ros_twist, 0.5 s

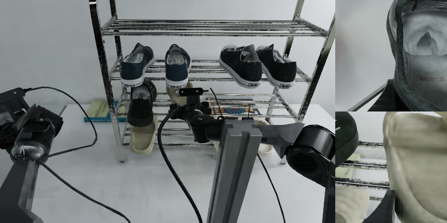R 453 6 239, 95 11 -28, 11 -99 1, 82. L 241 477 296, 52 70 -49, 79 -61 -2, 76. Camera -242 69 678, 83 0 -56, 1 -100 0

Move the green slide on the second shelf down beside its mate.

right_twist: {linear: {x: 0.000, y: 0.000, z: 0.000}, angular: {x: 0.00, y: 0.00, z: 0.00}}
right_gripper: {position: 0.041}
left_twist: {linear: {x: 0.000, y: 0.000, z: 0.000}, angular: {x: 0.00, y: 0.00, z: 0.00}}
left_gripper: {position: 0.035}
